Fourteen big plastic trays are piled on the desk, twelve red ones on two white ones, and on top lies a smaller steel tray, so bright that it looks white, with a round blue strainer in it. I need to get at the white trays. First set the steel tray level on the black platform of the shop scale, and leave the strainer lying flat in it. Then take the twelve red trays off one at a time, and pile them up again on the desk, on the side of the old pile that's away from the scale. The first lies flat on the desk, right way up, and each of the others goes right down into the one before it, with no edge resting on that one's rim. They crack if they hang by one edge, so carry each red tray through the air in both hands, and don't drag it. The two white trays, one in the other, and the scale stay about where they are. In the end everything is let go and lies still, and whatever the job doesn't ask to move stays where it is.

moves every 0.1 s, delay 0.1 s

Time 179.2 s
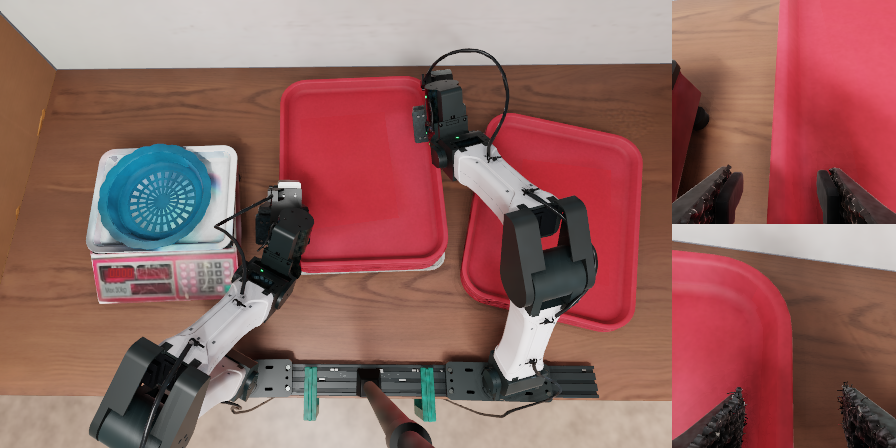C572 R548700378510564576598480504042 L466702331489553584599517502035

R498516499 L498512501
R498517499 L498511501
R498517498 L497511501
R498516498 L497509501
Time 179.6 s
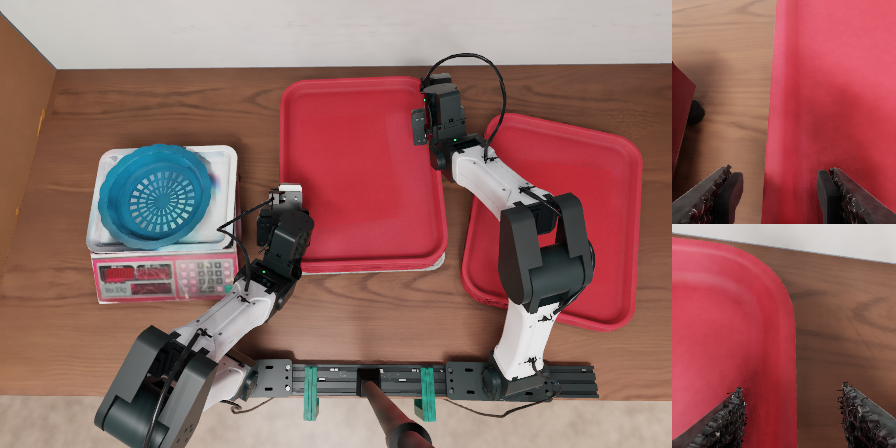C572 R548703378510564576598480504042 L466705331489553584599517502035

R498513498 L497507501
R498510499 L498504502
R498509498 L498502502
R497509498 L498502502
